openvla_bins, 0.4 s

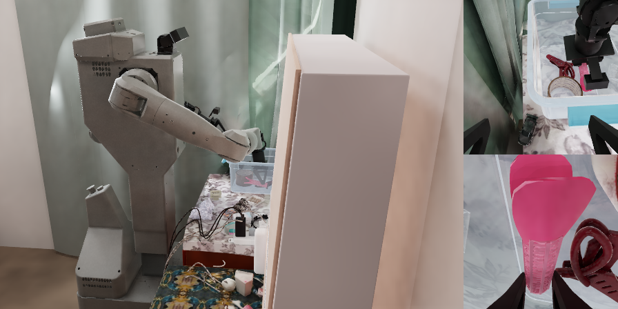R 146 127 2059, 17 98 12, 19 -16 97, 23. L -46 -97 2152, 83 56 3, -20 34 -92, 89. Camera 873, 0 -94 -34

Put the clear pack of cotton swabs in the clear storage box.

128 129 127 128 128 129 110 128 128 128 128 128 128 253
